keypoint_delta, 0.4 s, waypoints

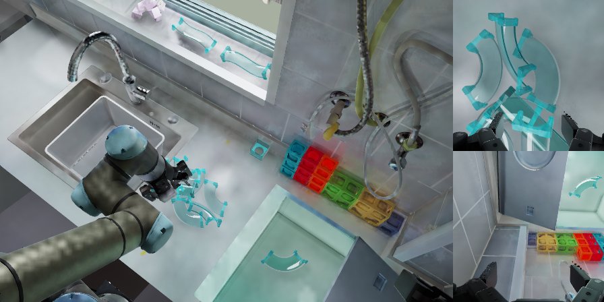R 316 527 40, 30 87 38, -82 3 57, 88. L -147 897 356, 22 97 4, -83 21 -51, 71. Camera 1156, 0 88 47, 100 0 0

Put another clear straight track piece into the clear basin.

L501501500502499502495501497
